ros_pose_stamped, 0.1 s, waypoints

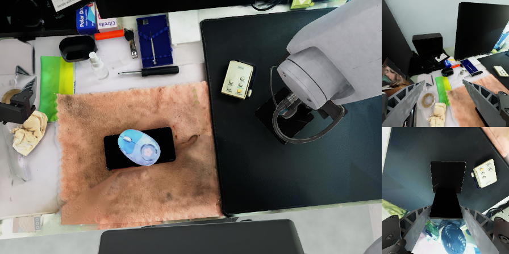R 315 -232 117, 16 -20 -97, 80 61 1, 55. L 350 296 194, 76 -22 -61, -27 -96 1, 83. Camera 85 5 859, 23 -1 -97, -6 -100 0
right_pose: {position: {x: 0.3152, y: -0.2325, z: 0.1174}, orientation: {x: 0.441, y: 0.888, z: -0.056, w: 0.120}}
right_gripper: {position: 0.0549}
left_pose: {position: {x: 0.3496, y: 0.2965, z: 0.1940}, orientation: {x: 0.888, y: -0.122, z: 0.438, w: 0.064}}
left_gripper: {position: 0.0826}

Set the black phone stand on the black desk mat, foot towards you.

right_pose: {position: {x: 0.3250, y: -0.2317, z: 0.1164}, orientation: {x: 0.308, y: 0.942, z: -0.044, w: 0.124}}
right_gripper: {position: 0.0141}
